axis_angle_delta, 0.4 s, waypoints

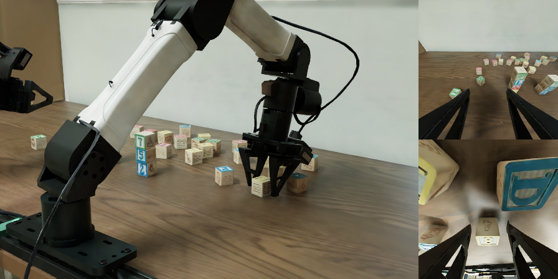R 403 -310 19, -21 5 -98, -26 -97 1, 59. L 248 169 153, 97 1 -25, 1 -100 0, 60. Camera -368 -766 341, 77 59 -25, 61 -79 1

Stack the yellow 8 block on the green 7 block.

right position: 0.1 0.0 0.0; rotation: 0.95 -0.25 0.18 0.3; gripper: 6.0
left position: 0.0 0.0 0.1; rotation: 0.11 -0.77 0.63 0.3; gripper: 6.0
